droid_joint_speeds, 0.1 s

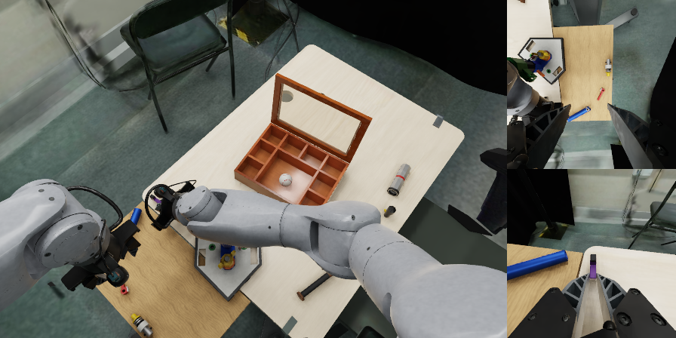R joints -54 -76 21 -57 54 19 -15, 538 23 17, 63 33 -70, 46 -89 0, 9. L joints -12 -45 28 -111 2 -8 -67, 357 132 219, 1 -3 -100, -31 95 -3, 56. Camera 91 -19 902, 41 -23 -88, -48 -88 0

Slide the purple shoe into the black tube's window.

[0.02, 0.20, 0.10, -0.49, 0.10, 0.28, -0.20, 1.00, 0.00, 0.00, 0.00, 0.00, 0.00, 0.00, 0.00, 0.27]
